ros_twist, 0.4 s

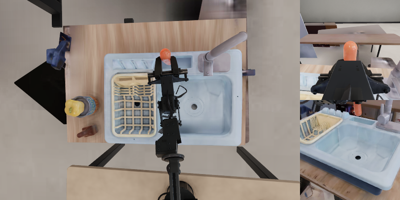R 420 29 135, 96 8 -27, 7 -100 -2, 22. Camera 349 -6 739, -4 13 -99, -2 -99 -13

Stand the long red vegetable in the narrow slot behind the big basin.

twist: {linear: {x: -0.001, y: 0.000, z: -0.074}, angular: {x: 0.02, y: -0.04, z: -0.01}}
gripper: {position: 0.009}
